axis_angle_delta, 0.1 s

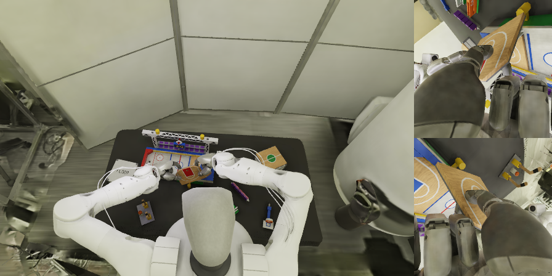R 446 73 162, -24 34 -91, -96 -23 16, 6, tips -44 -83 192, -41 -95 192, -28 -73 99, -8 -77 94, 10 -84 84. L 424 167 163, -2 -59 -80, 95 23 -20, 26, tips -50 75 194, -47 109 192, -28 77 99, -7 79 94, 11 85 83. Camera -85 15 1320, 54 2 -84, 7 -100 2

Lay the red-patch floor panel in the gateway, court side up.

right position: 0.0 0.0 0.0; rotation: -0.55 -0.82 0.16 0.1; gripper: 0.0; thumb: 0.0 0.0 0.0; index: 0.0 0.1 0.0; ring: 0.0 0.0 0.0
left position: -0.1 -0.4 -0.6; rotation: 0.73 0.68 0.00 0.1; gripper: 2.9; thumb: 0.0 0.1 0.0; index: 0.0 -0.1 0.0; middle: 0.0 0.0 0.0; ring: 0.0 0.0 0.0
